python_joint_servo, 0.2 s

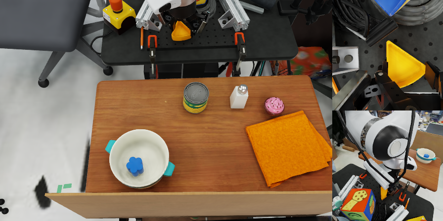R joints 6 9 -11 -168 8 163 4, 258 -27 22, -22 7 -97, 31 95 0, 56. Camera 853 -56 645, -46 -2 -89, -2 100 -2
arm.servo_j([0.099, 0.152, -0.194, -2.928, 0.138, 2.848, 0.071])
arm.gripper.move(0.056)

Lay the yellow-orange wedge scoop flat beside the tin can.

arm.servo_j([0.113, -0.001, -0.258, -2.897, 0.015, 2.661, 0.153])
arm.gripper.move(0.016)
